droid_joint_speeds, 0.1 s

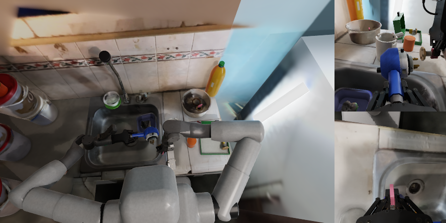R joints 106 34 -107 -115 7 -20 64, 273 -20 270, -11 21 -97, -14 97 22, 7. L joints -93 73 125 -101 -77 -17 -47, 380 128 280, 16 -95 -25, -97 -20 11, 24. Camera 42 -45 1238, 45 -2 -89, -8 -100 -2

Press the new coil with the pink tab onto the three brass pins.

[-0.07, -0.19, 0.08, 0.06, 0.10, 0.04, 0.00, 1.00, 0.00, 0.00, 0.00, 0.00, 0.00, 0.00, 0.00, 1.00]
